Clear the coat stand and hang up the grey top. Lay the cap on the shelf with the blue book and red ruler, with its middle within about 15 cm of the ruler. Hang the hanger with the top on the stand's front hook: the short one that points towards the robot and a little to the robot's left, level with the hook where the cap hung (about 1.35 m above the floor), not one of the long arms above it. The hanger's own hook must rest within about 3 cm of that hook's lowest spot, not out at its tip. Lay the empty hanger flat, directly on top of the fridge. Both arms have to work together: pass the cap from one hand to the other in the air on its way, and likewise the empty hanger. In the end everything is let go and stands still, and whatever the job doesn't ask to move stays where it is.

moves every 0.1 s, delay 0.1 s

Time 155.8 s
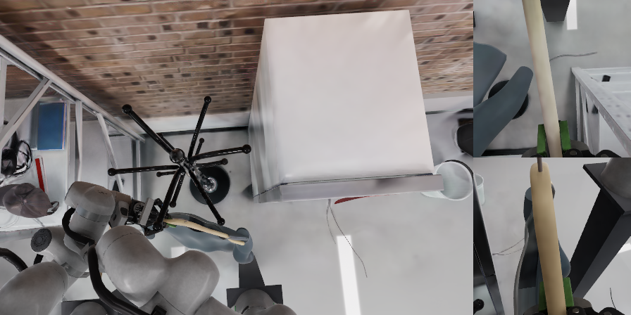C582 R446786235581551470480476405013e467682200 L364826212507599484401504486013e388660181

R493500509501501498490e485511494
R492500508
R493499508501500498490
R498499508
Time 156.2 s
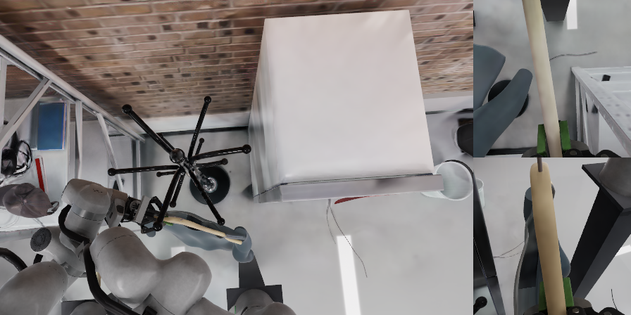C582 R444787237582549469478477405013e463685199 L364826212506599484401504486013e388660181

R498498506
R499498504
R499497504
R499498504
R499498504
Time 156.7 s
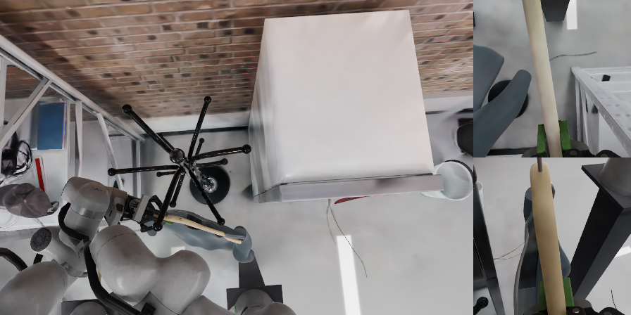C582 R444787237582548469478477405013e463687200 L364826212506599484401504486013e388660181

R500498503
R500499502
hold
hold
